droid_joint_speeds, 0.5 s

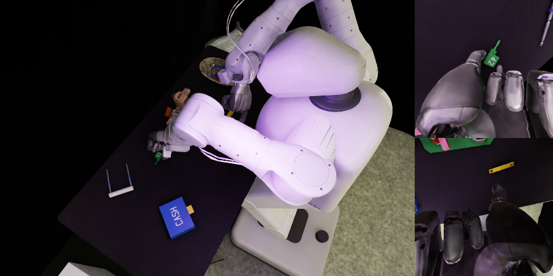R joints 146 -12 -60 118 -135 -34 18, 309 -43 203, 40 5 -92, 54 -82 19, 85, tips -62 -46 201, -61 -149 200, -25 -77 96, -5 -81 91, 14 -87 80. L joints 108 -3 -77 78 -60 -9 -32, 520 209 20, 7 49 -87, 99 -10 2, 44, tips -46 69 199, -45 121 198, -22 72 103, -2 75 100, 16 82 87. Camera 62 534 1045, 27 -43 -86, -85 -53 0

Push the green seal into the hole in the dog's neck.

[0.00, 0.00, 0.00, 0.00, 0.00, 0.00, 0.00, 0.07, 0.000, 0.000, 0.000, 0.000, 0.000, 0.000, 0.000, 0.000, 0.000, 0.000, 0.000, 0.000, 0.000, 0.000, 0.000, 0.23, -0.03, 0.01, 0.20, 0.02, 0.04, 0.01, 0.44, -0.002, -0.004, 0.001, -0.003, 0.007, 0.001, 0.000, 0.000, 0.000, 0.000, 0.000, 0.000, 0.000, 0.000, 0.000]
